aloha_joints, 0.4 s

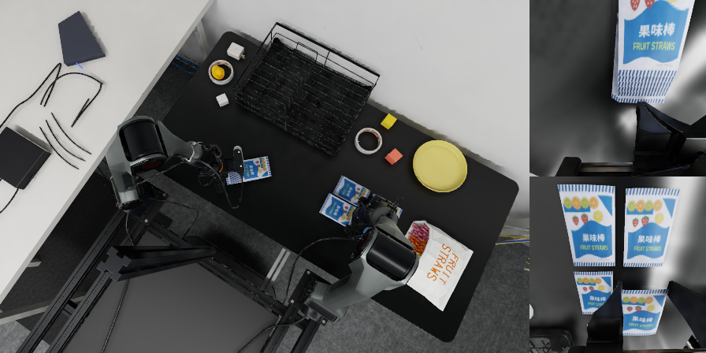R joints -3 112 -43 -1 28 88, 264 -318 43, -2 0 -100, -100 2 2, 72. L joints -39 112 -32 -1 9 11, 191 139 18, 5 -6 -100, -79 -61 0, 0. Camera 54 -104 1081, 18 11 -98, 48 -88 0
[-0.684, 1.948, -0.559, -0.018, 0.155, 0.185, 0.00, -0.049, 1.957, -0.759, -0.017, 0.493, 1.539, 0.72]

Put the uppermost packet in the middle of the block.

[-0.683, 1.960, -0.567, -0.015, 0.150, 0.184, 0.00, -0.090, 2.026, -0.748, -0.014, 0.418, 1.500, 0.66]
